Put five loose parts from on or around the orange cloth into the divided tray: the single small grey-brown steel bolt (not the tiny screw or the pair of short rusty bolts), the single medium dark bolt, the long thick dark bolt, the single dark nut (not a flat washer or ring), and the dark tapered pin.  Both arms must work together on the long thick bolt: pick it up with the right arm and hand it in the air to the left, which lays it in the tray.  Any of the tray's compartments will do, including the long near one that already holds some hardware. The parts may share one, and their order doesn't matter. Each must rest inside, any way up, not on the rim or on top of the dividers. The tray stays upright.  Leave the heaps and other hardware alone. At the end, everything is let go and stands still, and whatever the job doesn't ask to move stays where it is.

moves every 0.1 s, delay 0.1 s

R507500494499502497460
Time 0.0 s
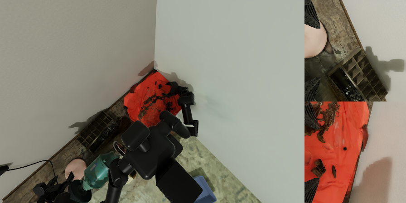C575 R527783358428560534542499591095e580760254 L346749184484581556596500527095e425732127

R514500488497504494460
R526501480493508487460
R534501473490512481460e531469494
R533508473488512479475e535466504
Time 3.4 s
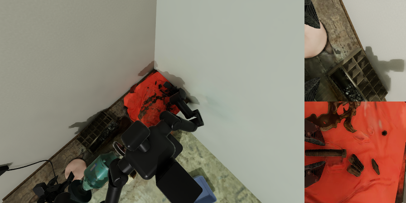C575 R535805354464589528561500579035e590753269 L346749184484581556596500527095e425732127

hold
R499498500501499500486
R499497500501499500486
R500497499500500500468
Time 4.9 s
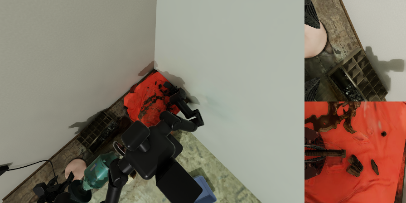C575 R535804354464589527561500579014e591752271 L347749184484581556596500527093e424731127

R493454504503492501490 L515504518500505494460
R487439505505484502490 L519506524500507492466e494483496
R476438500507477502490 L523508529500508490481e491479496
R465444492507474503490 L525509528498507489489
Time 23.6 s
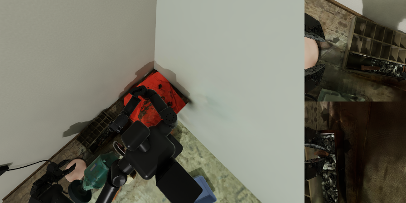C575 R408799267463592508443484420016e489726325 L345768195518591537590500456049e409716131

hold
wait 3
R500500499500500500514
R500500499500500500508
R500500499500500500505
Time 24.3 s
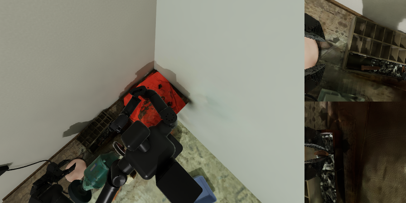C575 R408799267463592508443484420020e489727325 L345768195518591537590500456049e409716131

hold
hold
hold
R500489499
R500477499
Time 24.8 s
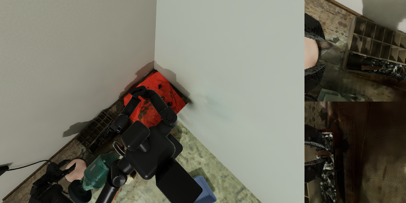C575 R408799267463593508443484420023e489726325 L345768195518591537590500456049e409716131

R511462506500499495507
R524454514500500490507
R538462527500501487505
R551477532501500484500
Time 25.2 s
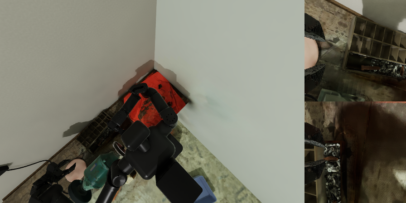C575 R416785270474596507441491419028e491720329 L345768195518591537590500456049e409716131

R558490537501501482500
R559494536501502482500
R561497536501504483500
R561498534501505484500e536480519
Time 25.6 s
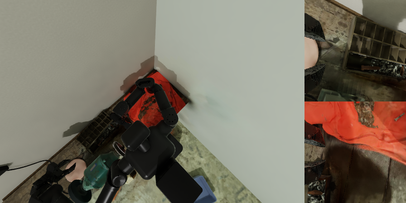C575 R441781283501600509440508420029e502714336 L345768195518591537590500456049e409716131

R562499534500508487500e544478519
R563498536500510489500
R565499534499513492500
R565500532499516495500
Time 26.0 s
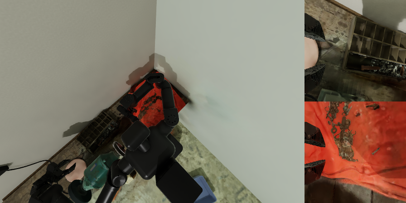C575 R466781296520598507434518427029e521708343 L345768195518591537590500456049e409716131

R566501531499519499500e587486501
R567501530499521501500e596486489
R567499531501523504500
R566500529502524507500
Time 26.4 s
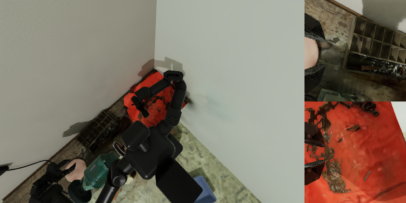C575 R491781308521598500417518447029e555705340 L345768195518591537590500456049e409716131

R568502528503525509500
R568504528504526509500
R567512525505525509500
R565520524506523508500e553476410
